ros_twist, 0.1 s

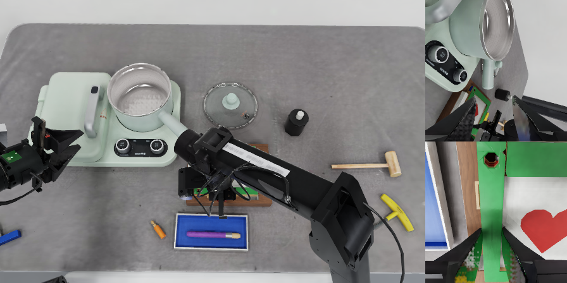R 264 -39 55, 2 -17 -99, 100 1 2, 18. L 298 267 242, 67 -55 -50, 39 -31 87, 32. Camera 8 12 849, 44 -2 -90, 1 -100 3

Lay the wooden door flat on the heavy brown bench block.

right_twist: {linear: {x: -0.007, y: -0.014, z: 0.000}, angular: {x: -0.03, y: 0.00, z: 0.00}}
right_gripper: {position: 0.000}
left_twist: {linear: {x: 0.000, y: 0.000, z: 0.000}, angular: {x: 0.00, y: 0.00, z: 0.00}}
left_gripper: {position: 0.032}
